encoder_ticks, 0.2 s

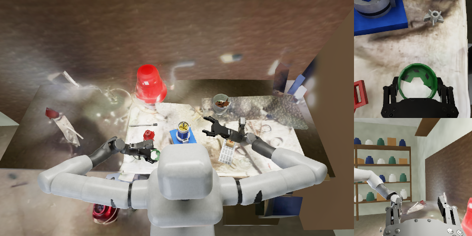R joints 84 77 -118 -111 99 -48 57, 329 -121 318, 17 89 42, 98 -18 0, 68. L joints -89 78 126 -114 -44 2 -37, 287 159 20, 6 -71 -70, -100 -8 0, 70. Camera -124 25 1135, 52 -1 -86, -3 -100 -1
3003,2926,700,787,3172,1506,2694,68,1030,2941,3482,747,1551,2066,1629,70

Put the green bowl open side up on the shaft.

3003,2926,700,787,3172,1506,2694,68,1026,2942,3479,745,1547,2070,1624,28
